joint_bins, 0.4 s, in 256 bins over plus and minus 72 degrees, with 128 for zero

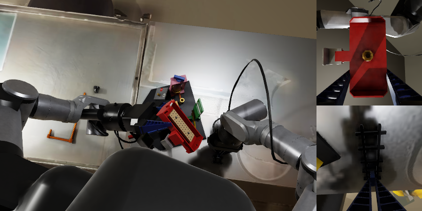R joints -68 -40 98 -72 89 -62 126, 269 -210 22, -25 -6 -97, 21 -98 0, 11. L joints -41 48 -90 -84 38 -77 -139, 273 4 343, 18 -87 46, 78 -16 -61, 70. Camera 140 -1 973, 23 9 -97, 35 -94 0

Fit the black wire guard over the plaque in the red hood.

127 126 128 125 128 127 129 0 128 129 129 127 127 129 132 73
